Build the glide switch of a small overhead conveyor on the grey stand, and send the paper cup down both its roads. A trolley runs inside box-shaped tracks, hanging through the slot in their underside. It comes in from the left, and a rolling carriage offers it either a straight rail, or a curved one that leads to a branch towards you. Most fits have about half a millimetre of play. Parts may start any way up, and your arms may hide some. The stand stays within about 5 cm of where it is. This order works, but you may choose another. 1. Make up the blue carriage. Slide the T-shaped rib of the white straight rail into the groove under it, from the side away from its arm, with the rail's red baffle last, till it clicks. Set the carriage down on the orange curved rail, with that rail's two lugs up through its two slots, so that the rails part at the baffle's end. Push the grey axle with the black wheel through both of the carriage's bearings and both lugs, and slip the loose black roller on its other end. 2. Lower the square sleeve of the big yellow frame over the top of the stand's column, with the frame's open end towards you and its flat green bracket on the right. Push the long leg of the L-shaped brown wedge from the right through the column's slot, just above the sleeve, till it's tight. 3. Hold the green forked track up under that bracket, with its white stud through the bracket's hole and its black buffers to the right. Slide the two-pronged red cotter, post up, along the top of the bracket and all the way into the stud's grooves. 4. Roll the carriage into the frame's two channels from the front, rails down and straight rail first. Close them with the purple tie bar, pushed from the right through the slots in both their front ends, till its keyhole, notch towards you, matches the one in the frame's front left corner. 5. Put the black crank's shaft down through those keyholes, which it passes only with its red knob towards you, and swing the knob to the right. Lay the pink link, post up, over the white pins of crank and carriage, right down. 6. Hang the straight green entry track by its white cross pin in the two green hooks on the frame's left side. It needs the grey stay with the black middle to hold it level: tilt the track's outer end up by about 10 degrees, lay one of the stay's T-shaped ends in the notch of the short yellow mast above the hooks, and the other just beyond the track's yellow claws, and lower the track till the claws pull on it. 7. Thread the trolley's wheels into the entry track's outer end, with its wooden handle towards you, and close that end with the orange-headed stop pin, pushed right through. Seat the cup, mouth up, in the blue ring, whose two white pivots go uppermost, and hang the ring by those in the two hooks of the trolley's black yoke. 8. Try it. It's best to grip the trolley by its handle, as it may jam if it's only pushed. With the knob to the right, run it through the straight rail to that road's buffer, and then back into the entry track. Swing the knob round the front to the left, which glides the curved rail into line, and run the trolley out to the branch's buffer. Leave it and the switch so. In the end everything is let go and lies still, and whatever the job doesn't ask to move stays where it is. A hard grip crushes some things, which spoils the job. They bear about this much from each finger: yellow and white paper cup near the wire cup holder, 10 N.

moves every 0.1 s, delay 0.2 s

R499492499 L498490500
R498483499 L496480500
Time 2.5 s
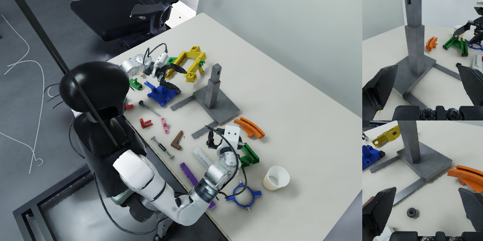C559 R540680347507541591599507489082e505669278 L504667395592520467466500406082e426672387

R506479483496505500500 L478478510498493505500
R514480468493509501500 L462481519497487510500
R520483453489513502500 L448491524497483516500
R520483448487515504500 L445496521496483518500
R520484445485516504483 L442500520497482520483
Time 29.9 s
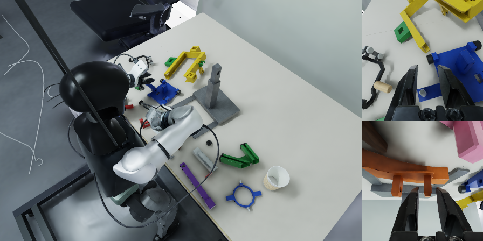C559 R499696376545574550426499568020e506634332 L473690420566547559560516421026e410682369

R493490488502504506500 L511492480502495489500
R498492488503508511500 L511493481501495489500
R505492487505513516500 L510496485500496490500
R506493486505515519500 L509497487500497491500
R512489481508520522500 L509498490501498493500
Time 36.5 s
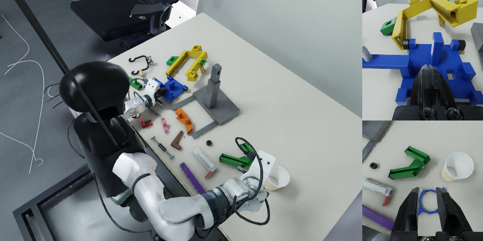C559 R555666304535576554585498448020e499619266 L486702415562528573576500436000e422690353

hold
hold
L500500500500500500526
L500500500500500500526
L500500500500500501518
hold
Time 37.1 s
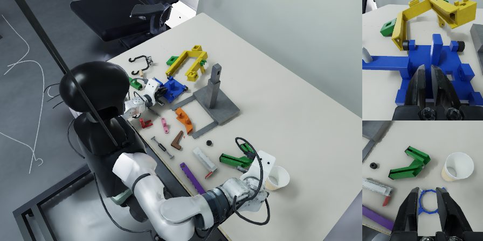C559 R555666304535576554585498448020e499619266 L486701415562528573576500436023e422690353

hold
hold
hold
L495498495
L492496491
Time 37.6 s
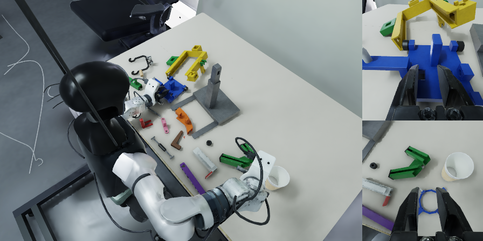C559 R555666304535576554585498448020e499619266 L486701415562528573576500435025e421690352

L490496489
L494498492
L495498493
L494499494
L493499493
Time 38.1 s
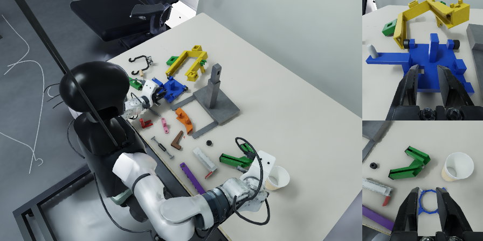C559 R555666304535576554585498448020e499619266 L484699411563528573576500435025e419690350

L494499493
L494499493
L494499494
L495500496
L497501498
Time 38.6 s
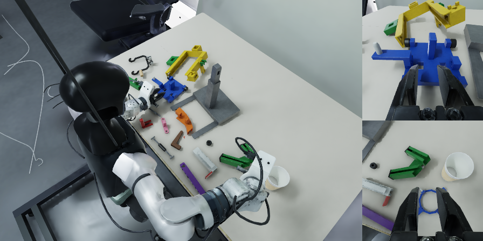C559 R555666304535576554585498448020e499619266 L482698409563528573576500435025e417689348

L498502499
L498502499
L498503499
L498503499
L498502500
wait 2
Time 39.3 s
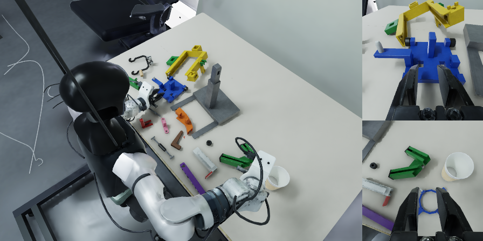C559 R555666304535576554585498448020e499619266 L481698408563528573576500435025e417689347

hold
L510497501501501498500
L520493502502503495500
L519496507502502497500
L510505510500499501500
L507509513499498503500
L508511516498498503500
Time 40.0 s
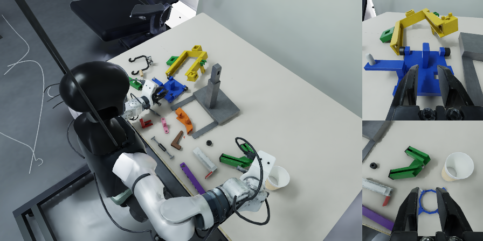C559 R555666304535576554585498448020e499619266 L487695410565523572575498433025e420690350

L505511512498499503500
L500510507498499502500
L499506503
L500504502
L500504502
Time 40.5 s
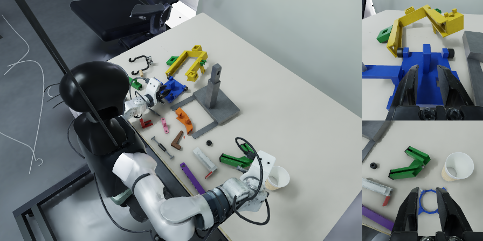C559 R555666304535576554585498448020e499619266 L489697413564525573576499434025e423690352

L500504502
L500502501
hold
hold
hold
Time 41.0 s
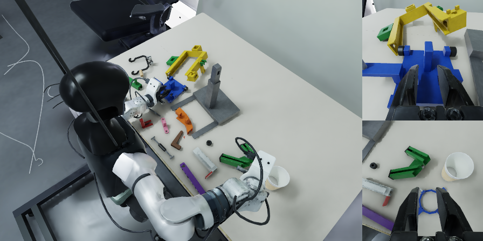C559 R555666304535576554585498448020e499619266 L489698413563526573576500435025e423690353

L506501505
L510502509
L510503510
L506505509
L505504507
L505503506
L506503506
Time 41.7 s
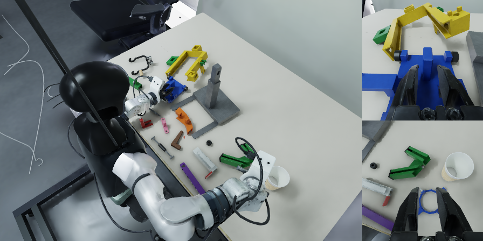C559 R555666304535576554585498448020e499619266 L492699417563526573576500435025e427690356

L505502505
L504502505
L504502505
L503501504
L502500502
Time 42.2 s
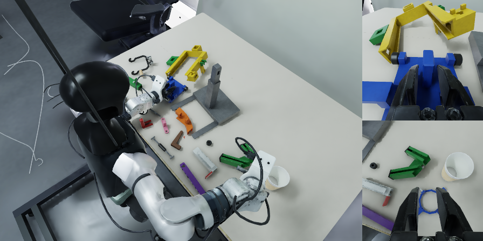C559 R555666304535576554585498448020e499619266 L495700419563526573576500435025e429690358

L500499500500501500475
L501499500500501500475
L501499500500501500488
L501499500500500500489
L501499499500500500489
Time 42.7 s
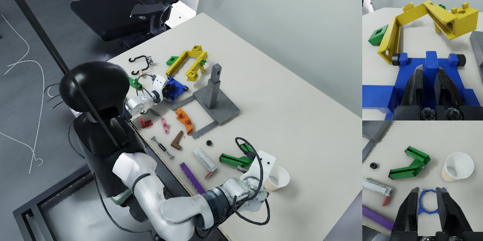C559 R555666304535576554585498448020e499619266 L495700420563526573576500435012e429689358

L501499499500500500489
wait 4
L500496500
L500492500
L500486500
L500481500
L500477497502501498490
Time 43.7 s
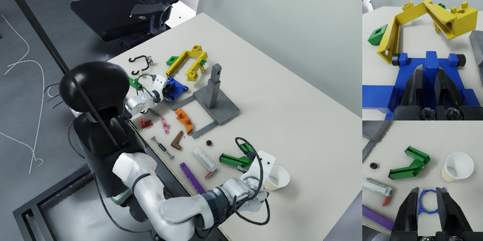C559 R555666304535576554585498448020e499619266 L495700419563529572575500434012e429689358

L499476493503500497490
L501474485504502496490
L503472477503503497490
L506474476503504497490
L506477478503504497490
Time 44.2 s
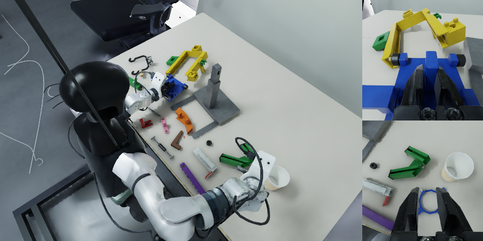C559 R555666304535576554585498448020e499619266 L495692415564527572574499433012e429690357

L502487488503502498490
L501491494
L500494499
L500495500
L499495501
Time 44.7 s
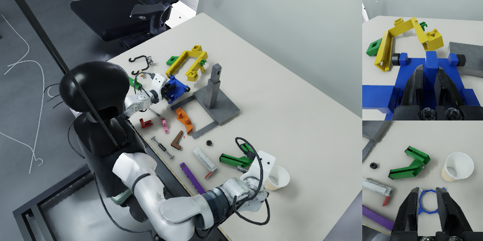C559 R555666304535576554585498448020e499619266 L496688410567525569572499430012e428690356

L499495501
L499495501
L500497501
hold
hold
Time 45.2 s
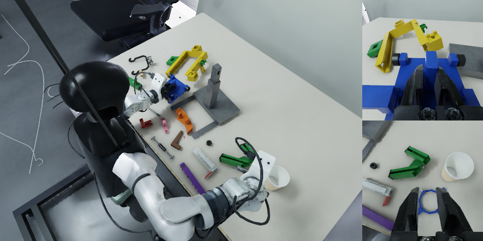C559 R555666304535576554585498448020e499619266 L496687410568524570572499431012e428690356

hold
hold
L502498498e501500501
L509492492500502498490e503499503
L519483482501504496490e507499507
L528474471502506493490e510498510
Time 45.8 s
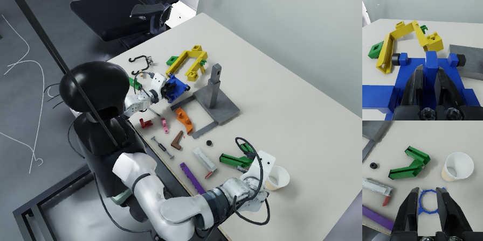C559 R555666304535576554585498448020e499619266 L496686409567523571573500431012e429690357

L531470461502508493490e512497512
L530472454501509494490e513496513
L527474449501510495490e514495514
L522480448502510497490e514494513
L515485451502510499490e513494512
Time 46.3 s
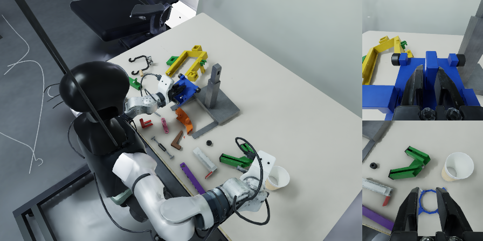C559 R555666304535576554585498448020e499619266 L509673394575513565565497424012e433688361

L510490457502509501490e511494510
L505494467502506502490e510495508
L503497478501504502490e507497504
L501499489e503498502
L500499497
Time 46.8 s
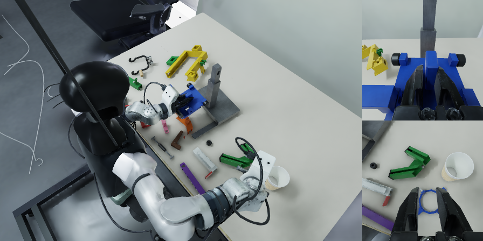C559 R555666304535576554585498448020e499619266 L513669377583511555556500417012e438686366

hold
L501498501
L501498501
L501498501
hold
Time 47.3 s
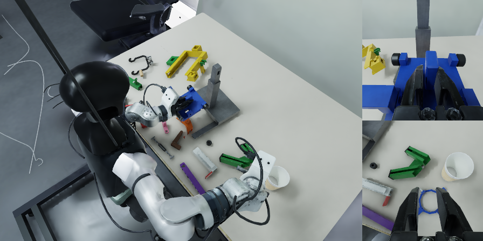C559 R555666304535576554585498448020e499619266 L513669376583511555555501416012e438686366

R496505505498493499520
R493510510497485499520
R486518516495474499512
R481523518494468499500
R477524517493466498500
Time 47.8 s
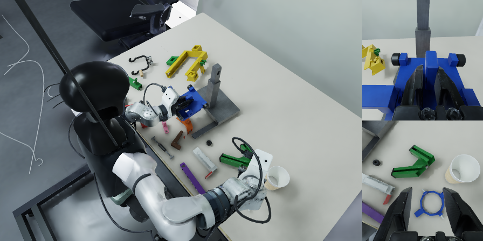C559 R553669307526577558592497461040e501621266 L513669376583511555555500417012e438686366

R474526516493465499500
R472527515493464500500
R473527513493464500500
R474528512493464500500
R474530512493464499500
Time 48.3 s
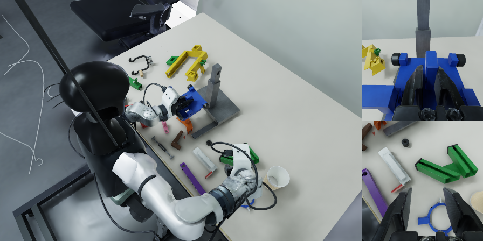C559 R542681315495582557599497513040e506628268 L513668376583511555555500417012e438686366

R476530513493464498500
R478528512493465496500
R483526510494475497500
R488522508496485498500
R494512504498494498500
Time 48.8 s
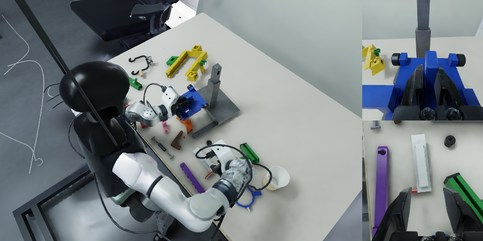C559 R531694321471587541580499560040e512638272 L513668376583511555555500417012e438686366

R497505503
hold
hold
R499499501
R498498501
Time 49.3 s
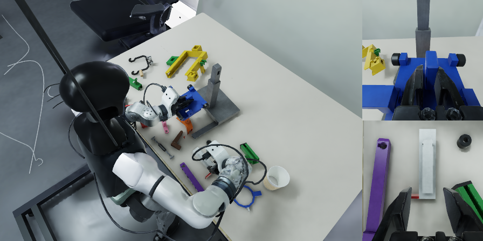C559 R530697321470588537577499564040e513641274 L513668376583511555555500417012e438686366

R499498501
hold
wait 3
R497506504501500501500
R496510507
R496511507
